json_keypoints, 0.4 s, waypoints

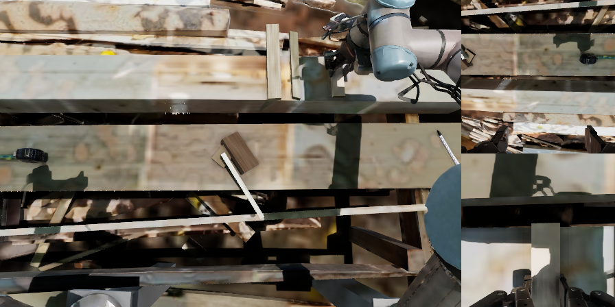R 699 -252 763, 0 3 -100, 0 100 3, 34. L 371 446 1173, 48 -1 -88, -2 100 -2, 88. Camera 261 47 1548, 23 2 -97, 2 -100 -1
{"right": {"points": [699.5, -255.2, 883.1, 699.3, -278.8, 762.4, 699.0, -225.2, 763.9]}, "left": {"points": [313.4, 447.5, 1278.7, 370.0, 499.7, 1172.1, 371.7, 392.1, 1174.6]}}

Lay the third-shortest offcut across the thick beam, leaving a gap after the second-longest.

{"right": {"points": [703.7, -262.3, 879.8, 702.7, -270.2, 759.6, 702.4, -250.2, 760.0]}}
